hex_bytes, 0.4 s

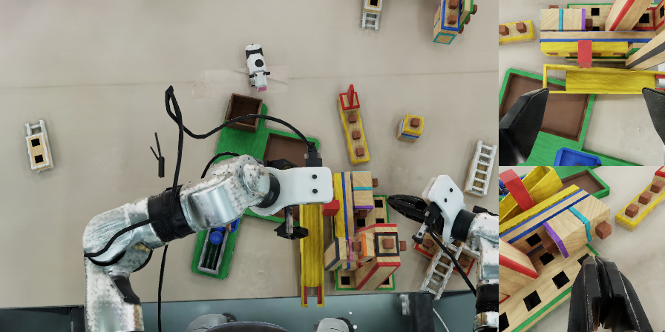R 238 878 218, -77 45 45, 57 16 81, 2. L 83 801 193, 58 81 1, 2 -1 -100, 79. Camera 928, 0 95 31, 100 0 0

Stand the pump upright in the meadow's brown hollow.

8978DD77B6CA83E8A7F6C8A09B567C7E5B027F1069
